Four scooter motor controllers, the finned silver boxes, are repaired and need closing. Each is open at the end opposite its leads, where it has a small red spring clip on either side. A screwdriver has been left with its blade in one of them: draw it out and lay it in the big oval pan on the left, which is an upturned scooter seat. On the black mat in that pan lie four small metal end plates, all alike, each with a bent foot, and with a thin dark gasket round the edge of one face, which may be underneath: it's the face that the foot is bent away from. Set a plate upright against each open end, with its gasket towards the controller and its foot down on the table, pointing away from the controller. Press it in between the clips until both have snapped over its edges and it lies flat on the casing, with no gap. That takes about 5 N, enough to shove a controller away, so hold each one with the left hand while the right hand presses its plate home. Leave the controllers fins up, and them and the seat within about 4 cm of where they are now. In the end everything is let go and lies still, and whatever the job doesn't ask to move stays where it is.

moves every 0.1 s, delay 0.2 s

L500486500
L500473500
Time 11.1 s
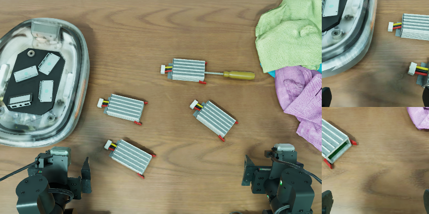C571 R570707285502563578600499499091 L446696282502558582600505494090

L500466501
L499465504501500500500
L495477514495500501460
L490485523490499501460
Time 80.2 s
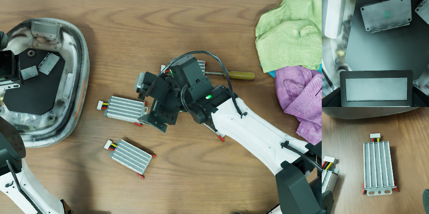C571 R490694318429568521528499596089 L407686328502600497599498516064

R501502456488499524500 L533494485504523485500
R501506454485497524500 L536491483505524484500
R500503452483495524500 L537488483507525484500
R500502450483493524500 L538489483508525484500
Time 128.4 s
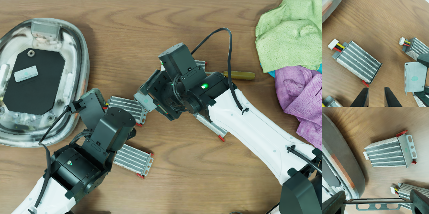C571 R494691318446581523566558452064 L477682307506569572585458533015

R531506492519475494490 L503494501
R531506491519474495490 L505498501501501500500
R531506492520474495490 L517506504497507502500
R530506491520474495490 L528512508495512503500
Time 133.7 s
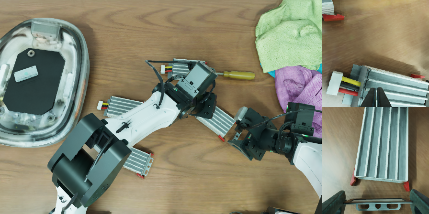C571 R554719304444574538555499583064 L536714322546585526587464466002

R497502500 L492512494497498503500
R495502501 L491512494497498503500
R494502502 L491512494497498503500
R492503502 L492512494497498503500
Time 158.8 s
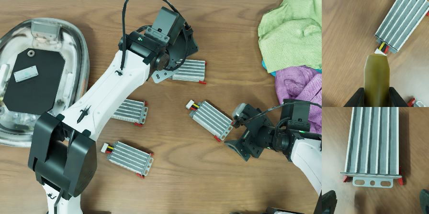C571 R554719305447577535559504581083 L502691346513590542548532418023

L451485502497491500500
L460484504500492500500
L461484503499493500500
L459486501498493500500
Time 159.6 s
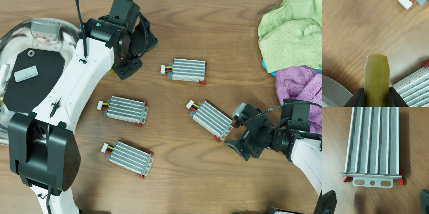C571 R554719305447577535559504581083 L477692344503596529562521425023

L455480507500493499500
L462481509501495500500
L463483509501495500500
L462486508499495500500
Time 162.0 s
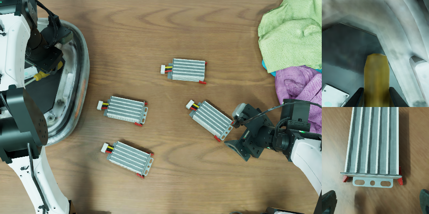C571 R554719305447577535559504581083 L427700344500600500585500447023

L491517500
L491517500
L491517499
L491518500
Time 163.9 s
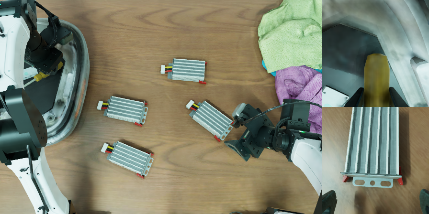C571 R554719305447577535559504581083 L427700344501600502585500447023

L499499503501499499500
L499497505506499497500
L499499506512499493500
L500500506518498489500
L499501504520498486500
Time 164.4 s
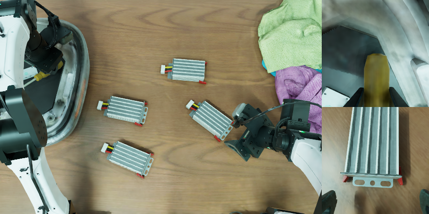C571 R554719305447577535559504581083 L427700345502600505585501447023

L500500502520499485500
L501499501519499485500
L502498501519500486500
L502499500515500488500
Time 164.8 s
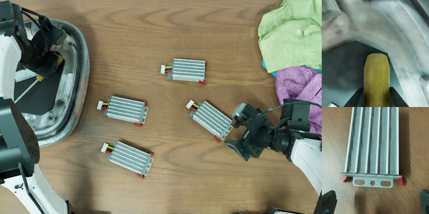C571 R554719305447577535559504581083 L426702348514595529587502450023

L502500499511500490500
L502501498506500494500
L502502497503500496500
L502502497
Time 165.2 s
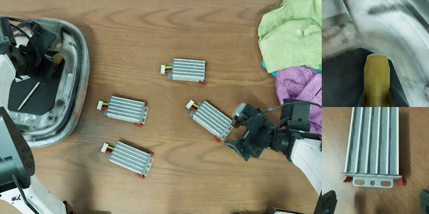C571 R554719305447577535559504581083 L426703349524586544587501451023

L502503497
L502503497
L502503497
L502502497
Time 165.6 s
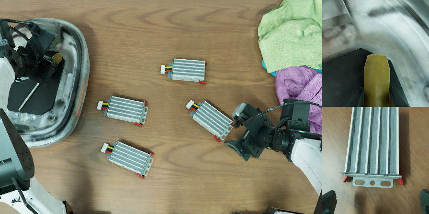C571 R554719305447577535559504581083 L426703349524585546587501451023

L501502497
L502502497
L502502497
L501502497
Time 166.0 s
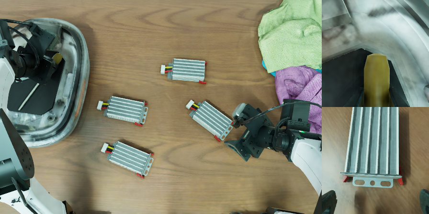C571 R554719305447577535559504581083 L426703349525585547587501451023

L501502497
L501502497
L501502498
L500502498
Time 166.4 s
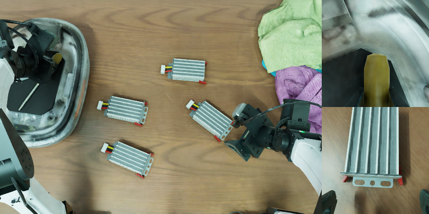C571 R554719305447577535559504581083 L426703349526584547587501451023

L500502498
L500502499
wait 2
L500501499500500500517
L500501499500500500517
L498498502501500501510
L495499503500500503500
L495499503500500503500
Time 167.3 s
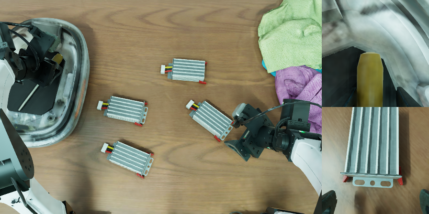C571 R554719305447577535559504581083 L428704348528584546587497451039

L495498503501500503500
L495498504501500504500
L496499503500500503500
L496497503
L495495503
L496478503
L498460504
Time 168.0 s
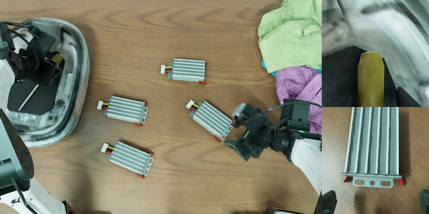C571 R554719305447577535559504581083 L428704348528585545587498451039

L496459507503503504500
L494461511506506506500
L490472507504511510500
L487480504501516513500
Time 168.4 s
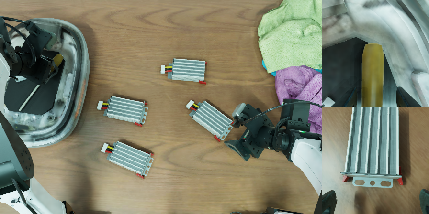C571 R554719305447577535559504581083 L426699346525589539588496452039

L483485503498519515500
L481488503497521516500
L479488503497523516500
L478487503497524515500
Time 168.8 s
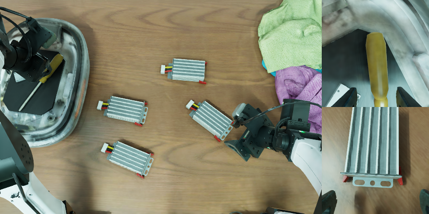C571 R554719305447577535559504581083 L423696344520594529581501441039

L478488502496525514494
L478489503496524513494
L483489505500518509488
L485489505500516507488
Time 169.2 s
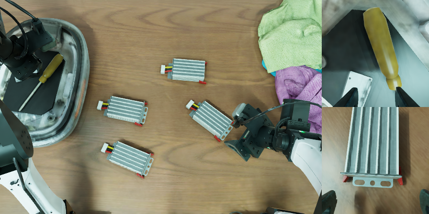C571 R554719305447577535559504581083 L417696342512598514565503424035

L487489503499515506493
L486490504499514505500
L488491504500512504500
L489491504500511503500
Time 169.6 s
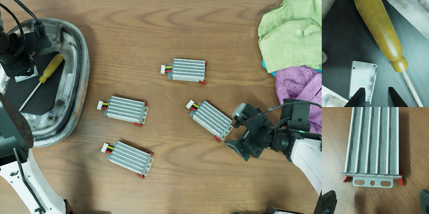C571 R554719305447577535559504581083 L413695341506600505551502414023

L489490503500512503500
L490490504500511503500
L492491505502509502500
L494491505503506501500
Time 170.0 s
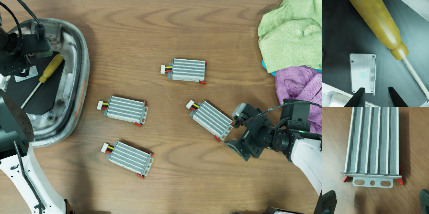C571 R554719305447577535559504581083 L410695340502600499541498409023

L496491505504504500500
L497491506504502500500
L498492506504501499500
L498492506504501499500
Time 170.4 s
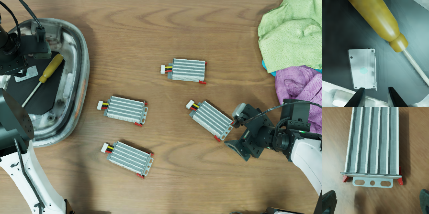C571 R554719305447577535559504581083 L408695340500600497536497407023

L499493504504500499500
L501496502503500498500
L502497502
L503497501
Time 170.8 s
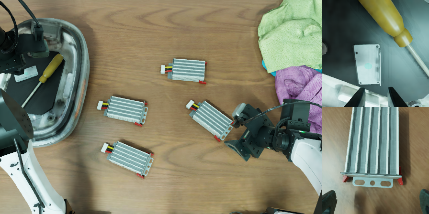C571 R554719305447577535559504581083 L407694341499600498535499406023

L502497501
L501497501
L501497500
L500497500
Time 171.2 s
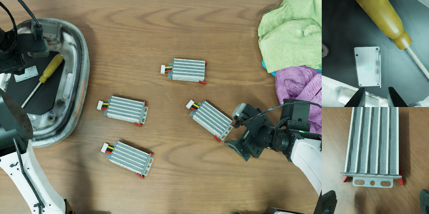C571 R554719305447577535559504581083 L408694341501600499535499406023

L500497500
L500498500
L500498500
L500498499
L500498499
L500498499
L500498499
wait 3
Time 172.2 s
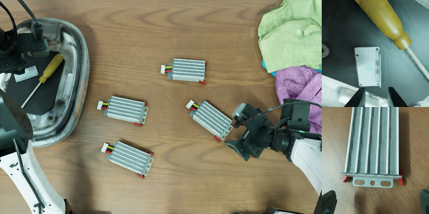C571 R554719305447577535559504581083 L408693341501600500535499406023

hold
hold
hold
hold
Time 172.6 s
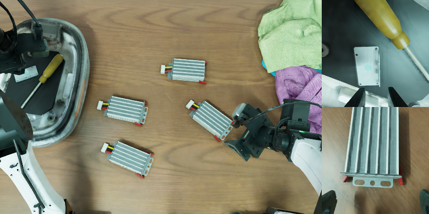C571 R554719305447577535559504581083 L408693341501600500535499406023

L500506499499499500500
L501511498
L501516497498498501500
L501516497
L501514497
L501511498
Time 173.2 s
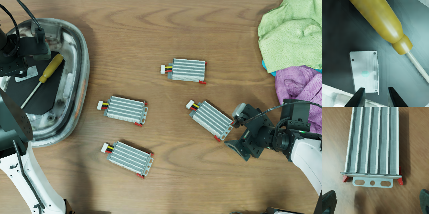C571 R554719305447577535559504581083 L408697340502600499536498407023

L501508498
L501507499
L501506499
L501507499
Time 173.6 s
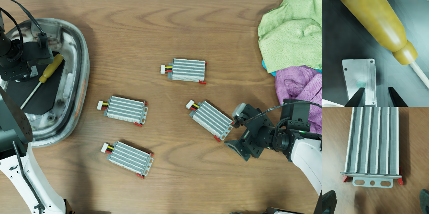C571 R554719305447577535559504581083 L408702339502600498536498407023

L500506500
L500504500
hold
hold
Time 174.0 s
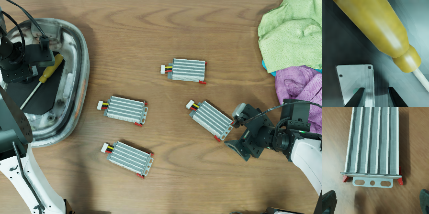C571 R554719305447577535559504581083 L409704339502600498536498407023

hold
L500501500499499501491
L500501500499499501491
L501501500499499501487
L501501500499500500489
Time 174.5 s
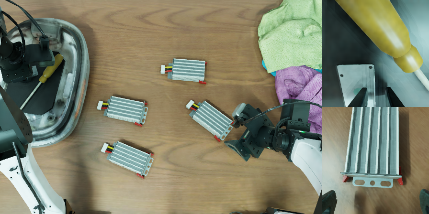C571 R554719305447577535559504581083 L408704339501600498537498407016

L500501500499500500493
hold
hold
hold
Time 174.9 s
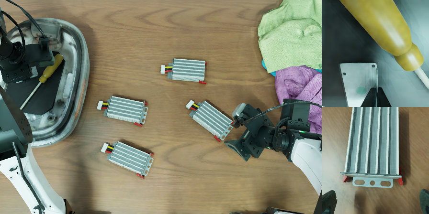C571 R554719305447577535559504581083 L408704339501600498538498407002

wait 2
L499498501
L500495501
L501490501
L501487500
L500479501
L500474501
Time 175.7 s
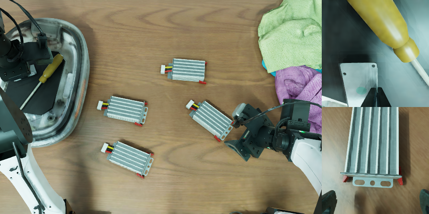C571 R554719305447577535559504581083 L408700339500600499538499407002

L500481502
L500492503
hold
L501504500
